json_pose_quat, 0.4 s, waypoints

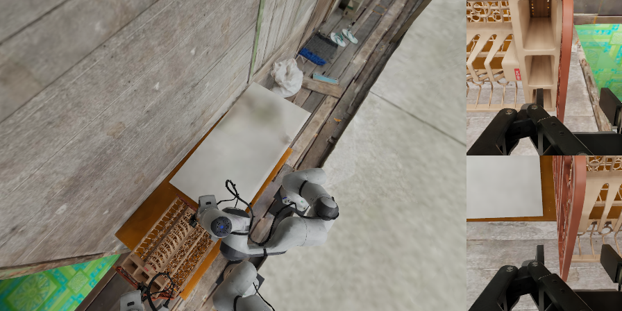R 346 166 501, 48 -1 -88, 1 100 0, 62. L 337 582 499, 46 -1 -89, 0 100 -1, 61. Camera 119 186 1576, 22 -30 -93, -80 -60 0
{"right": {"position": [0.346, 0.166, 0.501], "rotation": [0.249, 0.007, 0.969, -0.003], "gripper": 0.062}, "left": {"position": [0.337, 0.582, 0.499], "rotation": [0.236, -0.002, 0.972, -0.006], "gripper": 0.061}}

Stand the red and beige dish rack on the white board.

{"right": {"position": [0.363, 0.169, 0.459], "rotation": [0.245, -0.007, 0.970, 0.003], "gripper": 0.051}, "left": {"position": [0.356, 0.586, 0.457], "rotation": [0.242, -0.008, 0.970, 0.001], "gripper": 0.051}}
